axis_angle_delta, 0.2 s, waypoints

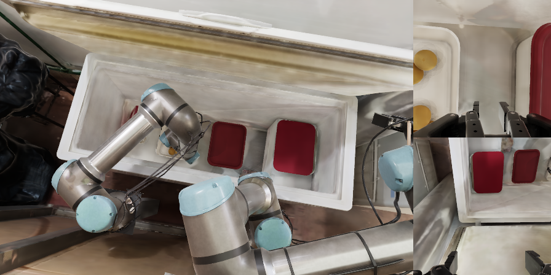R 360 -533 1048, 47 -2 -88, 6 100 0, 87. L 443 49 144, -6 -18 -98, -5 -98 18, 30. Camera 98 -61 1748, 21 3 -98, 12 -99 0

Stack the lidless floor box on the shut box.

left position: 0.7 11.2 -1.0; rotation: 0.51 -0.02 0.86 1.7; gripper: 3.0
